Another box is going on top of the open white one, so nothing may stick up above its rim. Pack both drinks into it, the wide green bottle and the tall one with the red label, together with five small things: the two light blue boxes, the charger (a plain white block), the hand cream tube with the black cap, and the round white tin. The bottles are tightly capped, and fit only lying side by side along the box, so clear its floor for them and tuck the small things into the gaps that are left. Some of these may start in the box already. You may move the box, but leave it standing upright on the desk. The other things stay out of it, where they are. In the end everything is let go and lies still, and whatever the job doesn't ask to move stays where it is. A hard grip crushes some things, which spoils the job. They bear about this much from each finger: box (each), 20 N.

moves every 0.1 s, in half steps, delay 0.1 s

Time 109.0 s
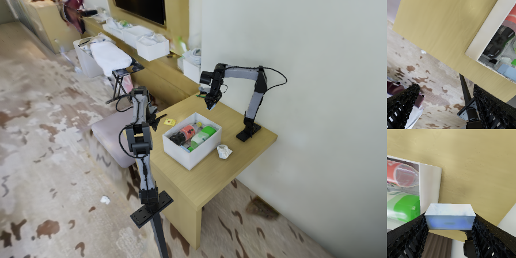C542 R530715534486599495553511584063 L438708477499599515596505473094

R467486429495466497500
R464488430496468500500
R462488427496466503500
R459488428496466503500
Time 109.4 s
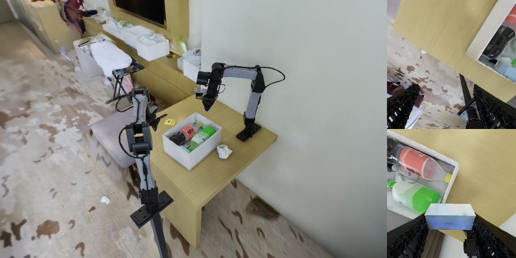C542 R524710523485599492535513593063 L438708477499599515596505473094

R454492425498466504500
R452496424497466505500
R452500424497466505500
R450504423497466505500
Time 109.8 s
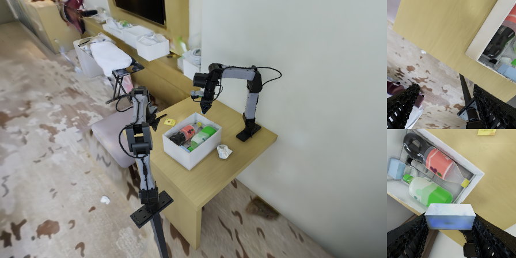C542 R518706511482598489518514597063 L438708477499599515596505473094

R445506419498466508500
R444508416498466508500
R444512414498466510500
R439514414498468513500
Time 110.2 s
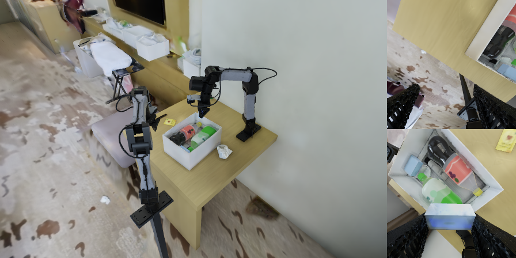C542 R512704500481597486500514599063 L438708477499599515596505473094

R435516412498468514500
R443514433498476514500
R435514432497476516500
R431512425498474519500
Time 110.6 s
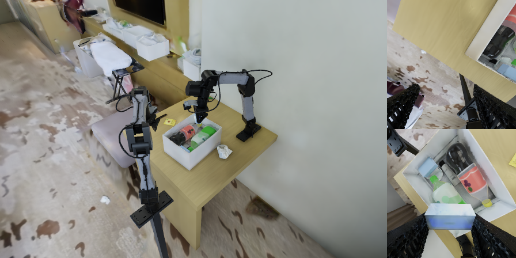C542 R508705489480597484486514598063 L438708477499599515596505473094

R422512408499470522500
R436518425499476517500
R435522427500474518500
R430520427502472519500
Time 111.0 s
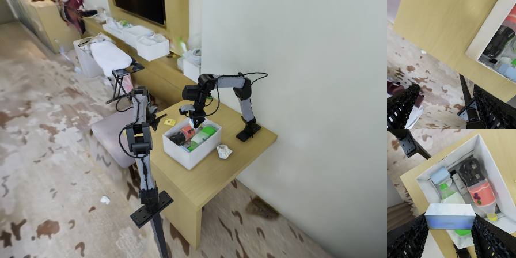C542 R502705479477595480472513595063 L438708477499599515596505473094

R426520418501470521500
R430536418507462519500
R440548430508458515500
R449542449509466513500
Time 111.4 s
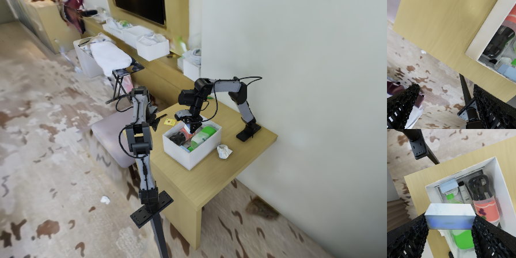C542 R496706469475594477457510590063 L438708477499599515596505473094

R456546462511466510500
R461546466511468510500
R465550470512468508500
R474550476512474503500
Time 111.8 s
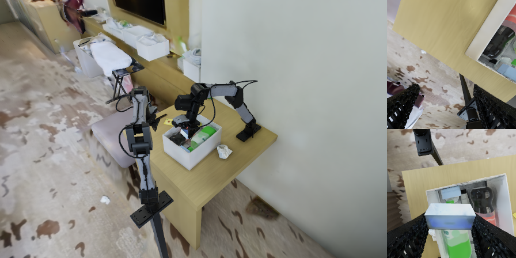C542 R492710465476594477443505582063 L438708477499599515596505473094

R474546479509478504500
R477542483507480503500
R481542484508480502500
R481548484509482500500
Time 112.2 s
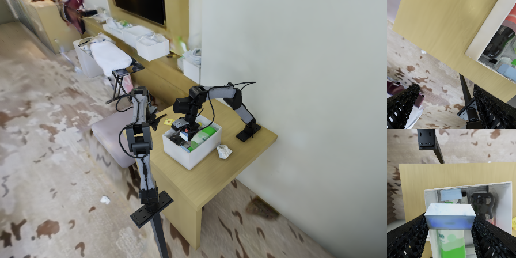C542 R491713463477595478435502576063 L438708477499599515596505473094

R481552484510482498500
R484550486510484498500
R486542487507488499500
R488534488504492500500
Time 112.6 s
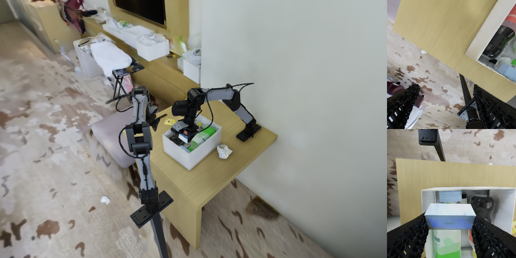C542 R490716463479595479430500571063 L438708477499599515596505473094

R488532488504494500500
R490532489504496500500
R487532490
R487532490
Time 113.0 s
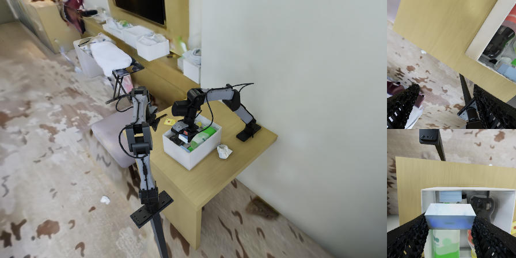C542 R490716463479595479428500570063 L438708477499599515596505473094

R489532490
R488526492
R489514495
R491504496
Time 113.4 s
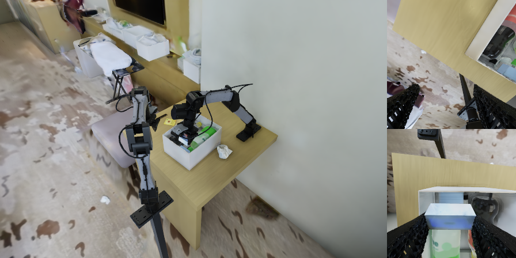C542 R490720462481596481428499569063 L438708477499599515596505473094

R493500497
hold
hold
hold
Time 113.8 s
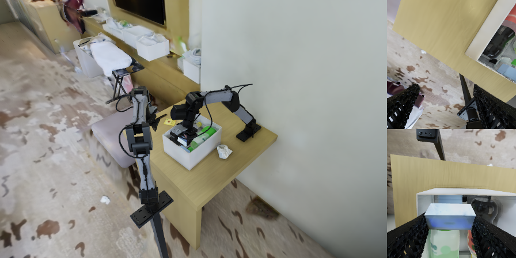C542 R489720462480596480428499569063 L438708477499599515596505473094

hold
R501520498502500496500
R499540497503500493500
R498550495504500491500
R498552495504500491500
R498542495503500495500
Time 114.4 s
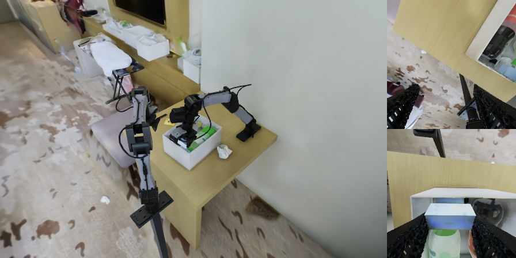C542 R489725461483597482428500569063 L438708477499599515596505473094

R499530497
R499516497501500498500
R499508497
R499502497
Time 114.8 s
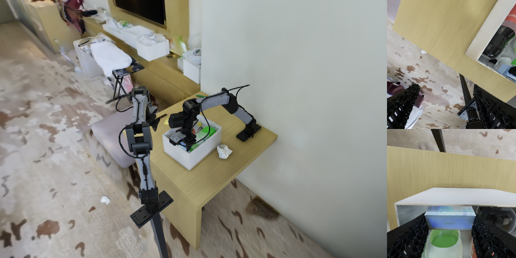C542 R489731461485598483427501569063 L438708477499599515596505473094

R499502497
hold
R502504501
R504504502501502498509
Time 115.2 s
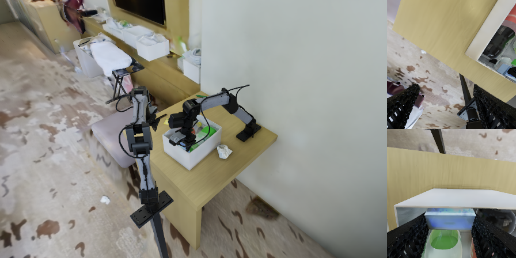C542 R488731461485597483427500569063 L438708477499599515596505473094

R504504502501502498509
R504502502501502498506
R504502500
R507480503
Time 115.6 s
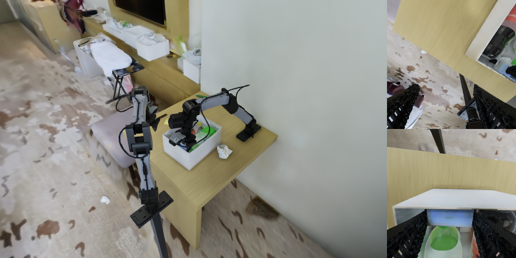C542 R488731460484597483427500569072 L438708477499599515596505473094

R510460507500502500500
R517434519499502502500
R531418532497504501500
R547418555500510500512
R555406570500514500512
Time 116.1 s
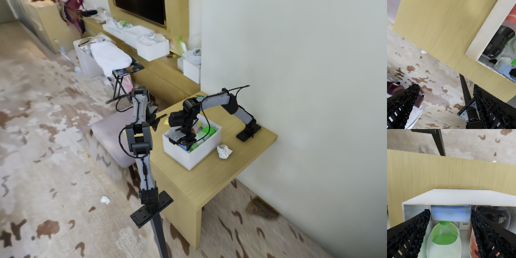C542 R488728461484597483427500569075 L438708477499599515596505473094

R557400576499516502507
R550408586499522502510
R553430594501526498510
R557444600503528493506
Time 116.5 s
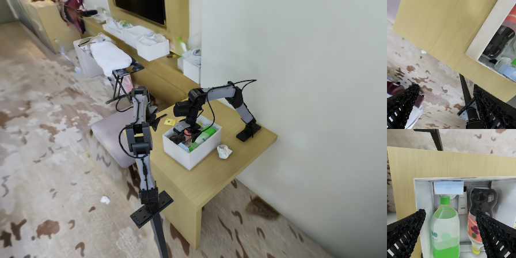C542 R494718469482597484431499572091 L438708477499599515596505473094

R546452577503522495500
R546452577502522496500
R552456582503524495500
R558456596503526493500
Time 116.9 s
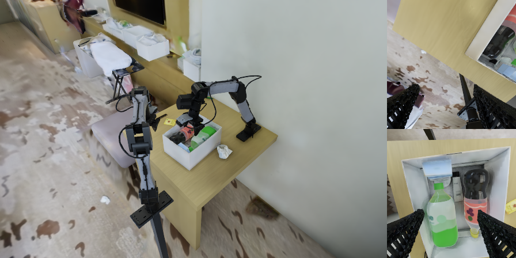C542 R499715480484598487438500578093 L438708477499599515596505473094

R548454580502524496500
R550458581502524496500
R556466582503524495500
R562470593503526493500
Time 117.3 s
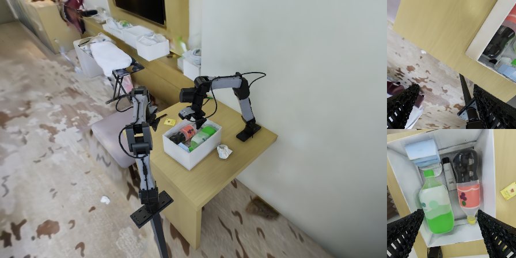C542 R503713491484598490446500584093 L438708477499599515596505473094

R554470578503522495500
R553470576504522497500
R556474577504524497500
R562478589504526495500
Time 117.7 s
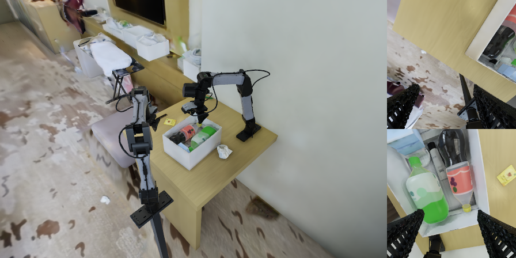C542 R507712503486599493454500589093 L438708477499599515596505473094

R549474574504522497500
R546472566503520499500
R546476557503516499500
R549480556502516496500
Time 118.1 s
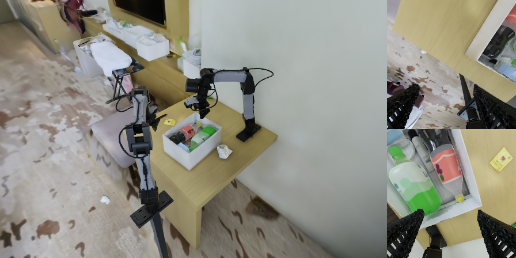C542 R511712513487599496464499593093 L438708477499599515596505473094

R545476554503514499500
R540476541503510499500
R540478532501508498500
R537478529501506498500
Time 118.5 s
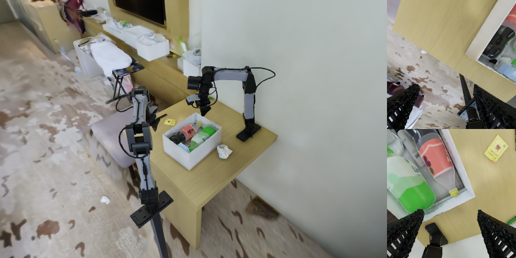C542 R513712520487599498471498596093 L438708477499599515596505473094

R537480529501506498500
R538478527
R539478525503504499500
R537476524503504499500
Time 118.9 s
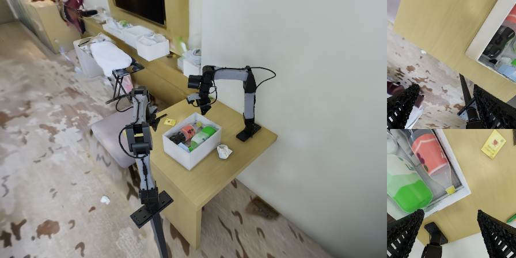C542 R514713523488599499474498597093 L438708477499599515596505473094

R534478521
R533478515
R532478511
R533478509
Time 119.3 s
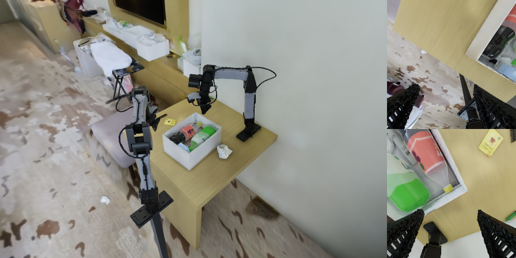C542 R515713525488599500475497597093 L438708477499599515596505473094

R533478509
R531478508
R528480507
R521488503
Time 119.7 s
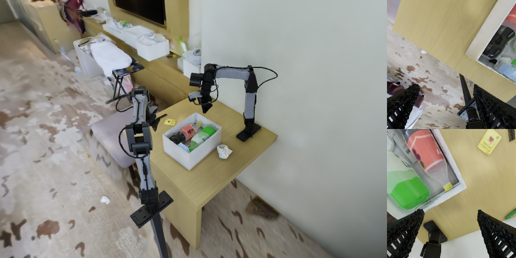C542 R517711526487599500476497597093 L438708477499599515596505473094

R511498501
hold
hold
hold
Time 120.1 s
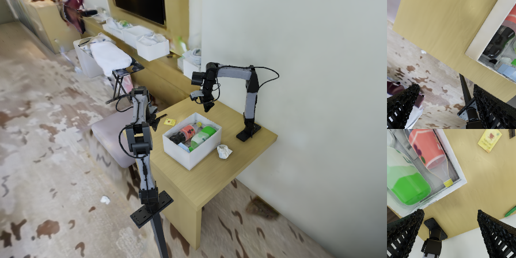C542 R519709526488599500475497597093 L438708477499599515596505473094

hold
hold
hold
hold
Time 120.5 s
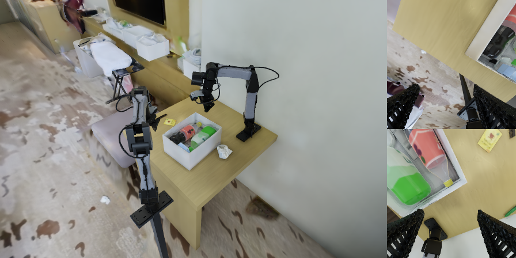C542 R519709526488599500475497597093 L438708477499599515596505473094

hold
hold
hold
hold
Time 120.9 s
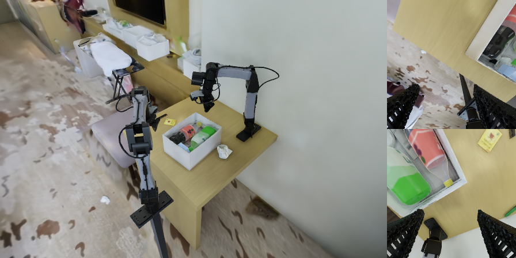C542 R519709526488599500475497597093 L438708477499599515596505473094

hold
hold
hold
hold
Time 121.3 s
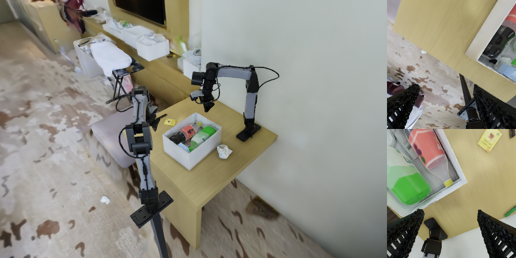C542 R519709526488599500475497597093 L438708477499599515596505473094

hold
hold
hold
hold
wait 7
done
